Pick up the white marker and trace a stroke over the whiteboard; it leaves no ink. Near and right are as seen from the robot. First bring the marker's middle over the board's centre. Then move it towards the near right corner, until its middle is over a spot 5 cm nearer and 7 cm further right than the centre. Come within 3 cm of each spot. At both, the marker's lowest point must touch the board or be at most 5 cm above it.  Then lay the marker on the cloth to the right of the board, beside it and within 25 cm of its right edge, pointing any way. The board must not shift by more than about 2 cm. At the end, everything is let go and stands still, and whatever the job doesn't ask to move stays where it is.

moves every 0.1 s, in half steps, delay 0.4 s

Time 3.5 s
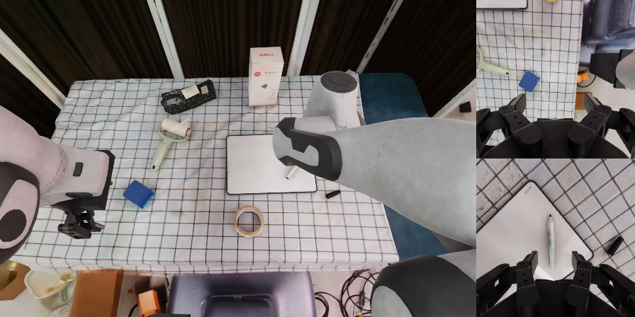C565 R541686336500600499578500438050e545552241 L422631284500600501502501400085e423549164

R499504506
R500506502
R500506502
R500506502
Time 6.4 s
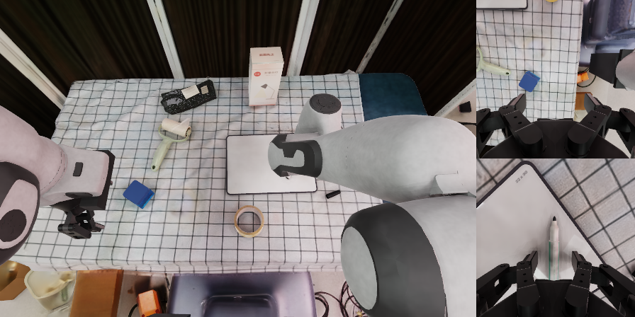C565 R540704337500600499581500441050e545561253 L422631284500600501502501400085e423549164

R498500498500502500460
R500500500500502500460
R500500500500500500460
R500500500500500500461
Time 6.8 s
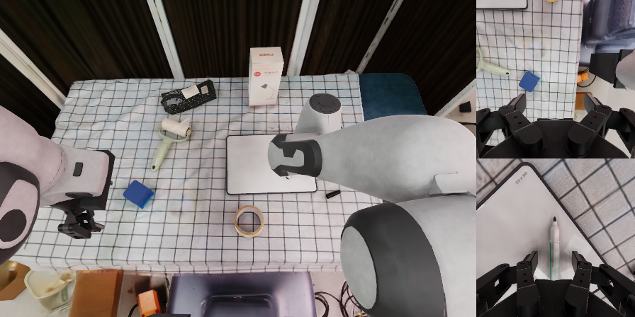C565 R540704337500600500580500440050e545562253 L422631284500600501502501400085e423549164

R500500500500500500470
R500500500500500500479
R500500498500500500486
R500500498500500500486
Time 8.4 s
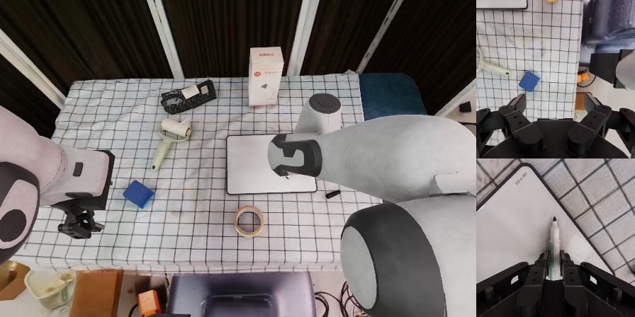C565 R540703338500600500579500439014e544561253 L422631284500600501502501400085e423549164

R399486502
R431496501
R459502504
R485504506
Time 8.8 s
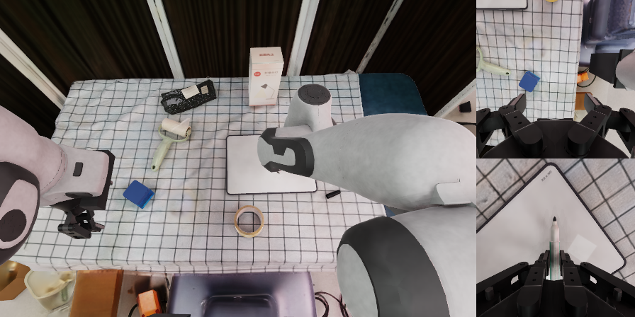C565 R526696340499600501579502439014e541559250 L422631284500600501502501400085e423549164

R499502504
R506500503
R506498501
R506496501
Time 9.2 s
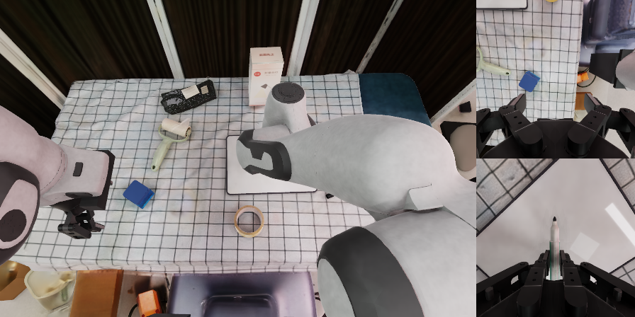C565 R516695340498600501579502439014e538560250 L422631284500600501502501400085e423549164

R506496501
R506496503
R504498503
hold
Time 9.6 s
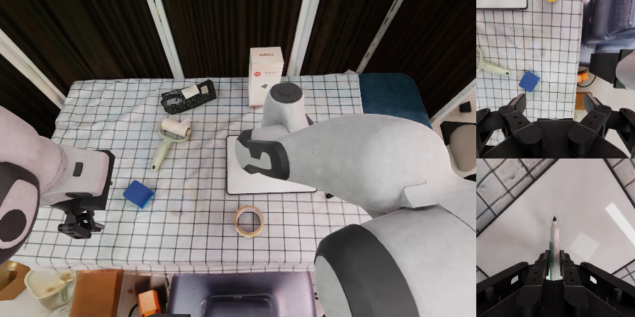C565 R516696340498600501579502439014e537560251 L422631284500600501502501400085e423549164

hold
hold
hold
hold
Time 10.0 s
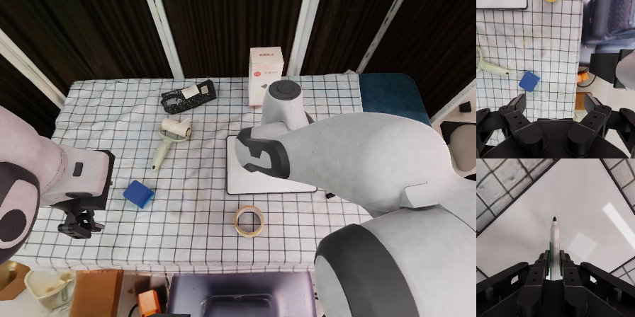C565 R516695341500600500579500439014e537560251 L422631284500600501502501400085e423549164

hold
hold
R518500488
R536500475
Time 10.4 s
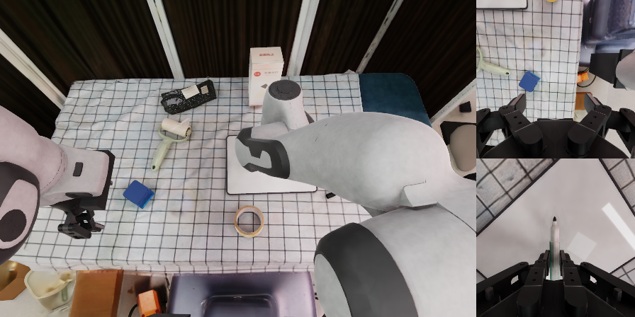C565 R517696341500600499579500439014e537561251 L422631284500600501502501400085e423549164

R558500458
R576496444
R563490450
R568484445504496503490
R569482439506494503490
R554482447506494503490
R562484448506494503490
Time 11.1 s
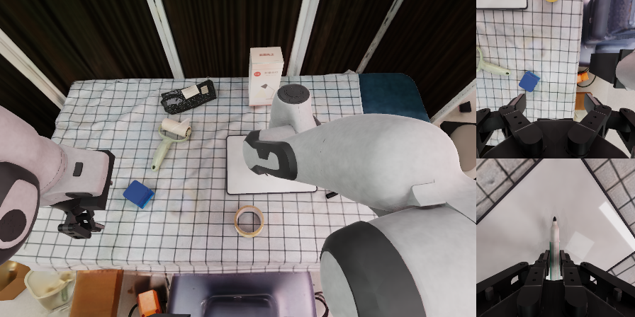C565 R524698337501600498578498437014e539560250 L422631284500600501502501400085e423549164

R567482453506496503490
R582484465506496503490
R594484477506496503490
R585484486506496503490
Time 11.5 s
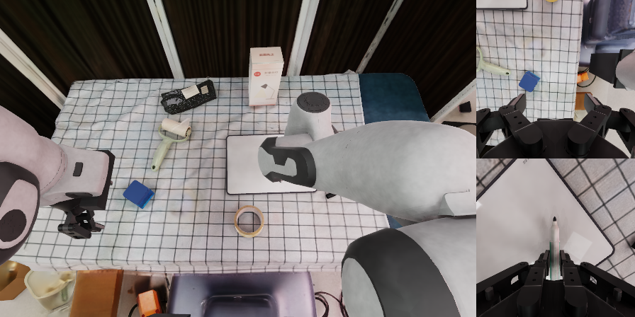C565 R534698332501600498578498437014e543557247 L422631284500600501502501400085e423549164

R583486499505496505490
R580488509503496505490
R569488514503496505490
R572496522503496505490
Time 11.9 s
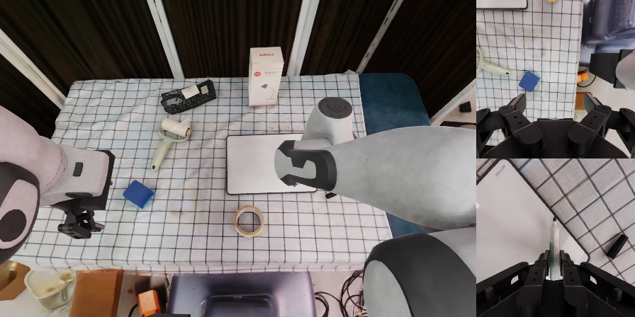C565 R546697328502600498578497437014e546555245 L422631284500600501502501400085e423549164

R567506525503496505490
R563514527501496504490
R544516520499496504490
R530524516499496506490
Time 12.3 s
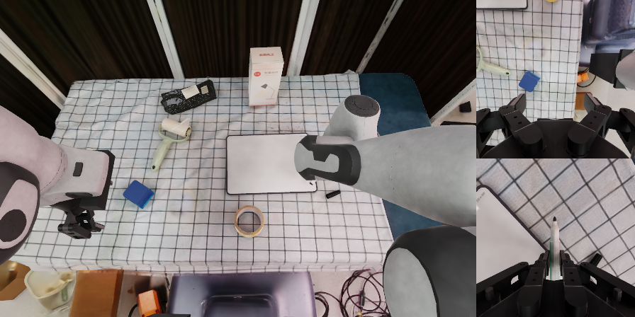C565 R559696330502600499578498438014e551555245 L422631284500600501502501400085e423549164

R520528513499496506490
R515530510499496506490
R515528510
R511524510
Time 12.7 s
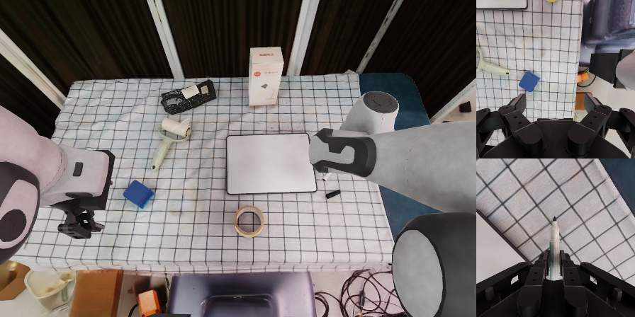C565 R568697333502600500578498438014e554557247 L422631284500600501502501400085e423549164

R507520509
R503520506503498505490
R501520506503498505490
R501522506505498505490
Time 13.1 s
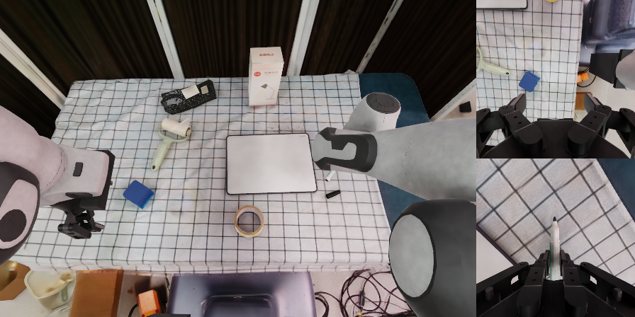C565 R571700334502600498579498438014e555559250 L422631284500600501502501400085e423549164

R501520508505498505490
R501514506505498505490
R501508508505498505490
R499504508505498505490
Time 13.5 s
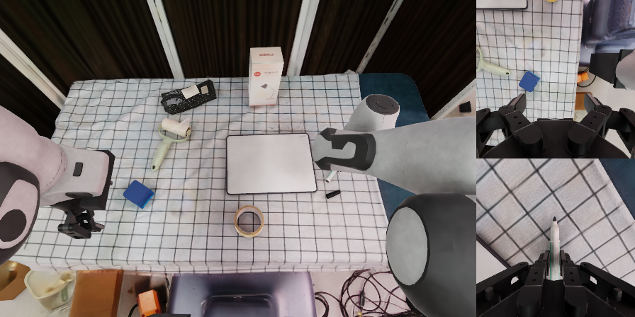C565 R572703334502600498579497438014e556561252 L422631284500600501502501400085e423549164

R499502508505498505490
R499502506505498505490
R497502504
hold
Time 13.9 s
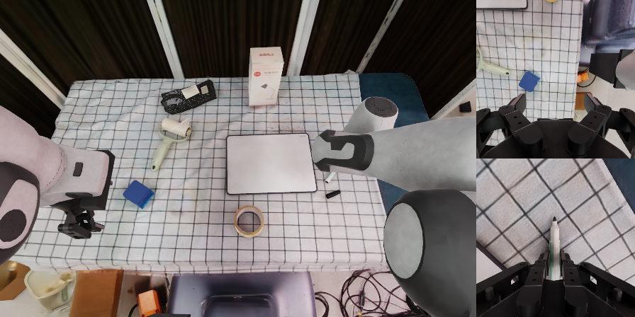C565 R573705334502600498578497438014e556562253 L422631284500600501502501400085e423549164

hold
R496500497
R497500495
R499500496
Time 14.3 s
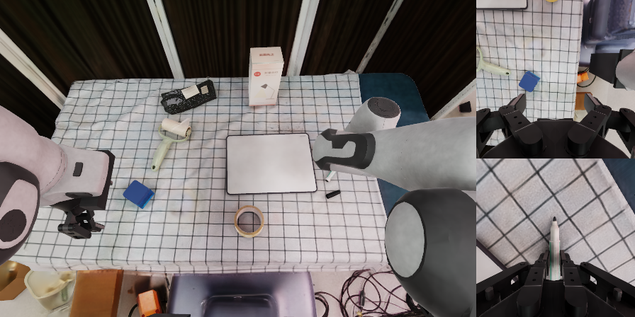C565 R573705335500600500579500439014e556562253 L422631284500600501502501400085e423549164

R501500496
R501500496
R501500496
R501500496
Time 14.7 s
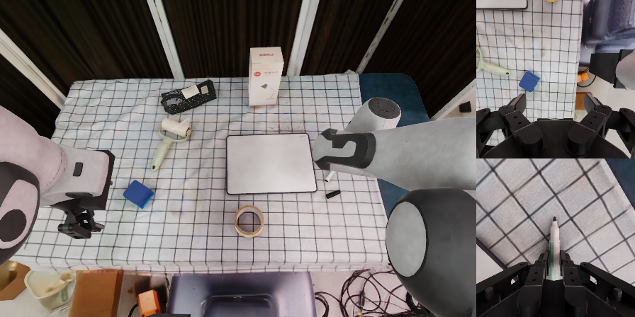C565 R572705335500600500579500439014e557562253 L422631284500600501502501400085e423549164

R501500496
R501500496
R501500496
R501500496
R501500496498500500528
R501500496498500500528
R501500496498500500528
R500496500500500500520
R499496504500500500512
R499494506
R499494506
